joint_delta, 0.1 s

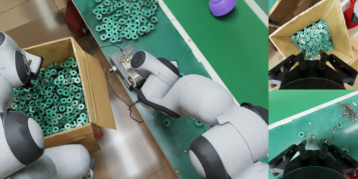R joints 43 26 -3 -118 -32 125 93, 460 -39 74, 13 -49 -86, -96 -27 1, 56. L joints 25 -12 13 -155 4 143 77, 318 555 155, 0 0 -100, -100 -4 0, 55. Camera 31 42 1192, 31 8 -95, 24 -97 0

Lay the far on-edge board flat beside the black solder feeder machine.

R515519488518489482521500 L500500500500500500500501
